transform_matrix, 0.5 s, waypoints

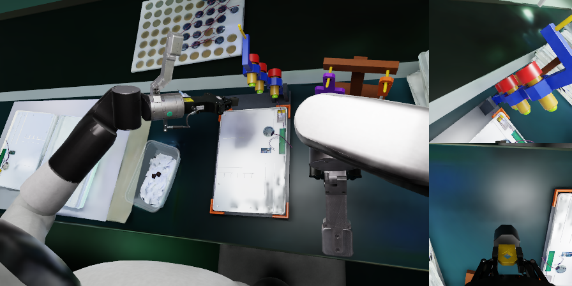R 286 -201 132, 0 0 -100, -3 100 0, 26. L 464 28 125, 33 -71 -62, -60 -66 45, 0. Camera 145 -199 773, 29 36 -89, 11 -93 -34
right matrix: -1.000 -0.029 -0.001 0.286 -0.029 1.000 -0.002 -0.201 0.001 -0.002 -1.000 0.132; gripper: 0.026
left matrix: 0.732 -0.598 0.326 0.464 -0.225 -0.665 -0.712 0.028 0.643 0.448 -0.621 0.125; gripper: 0.000

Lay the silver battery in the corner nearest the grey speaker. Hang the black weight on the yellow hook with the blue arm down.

right matrix: -1.000 -0.028 -0.002 0.286 -0.028 1.000 -0.002 -0.201 0.002 -0.002 -1.000 0.132; gripper: 0.000
left matrix: 0.716 -0.698 0.007 0.551 -0.445 -0.465 -0.766 -0.023 0.538 0.546 -0.643 0.211
